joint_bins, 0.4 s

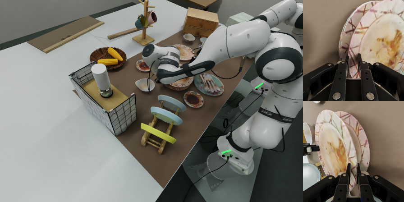R joints 27 29 18 -107 55 162 6, 517 165 70, 14 65 -75, -17 -73 -67, 14. L joints -3 20 12 -109 -35 109 42, 568 371 57, -13 -52 -85, -20 -82 53, 19. Camera 263 988 723, 31 -50 -81, -74 -66 11

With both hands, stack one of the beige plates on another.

127 130 129 129 129 129 125 10 128 129 128 128 128 129 128 25
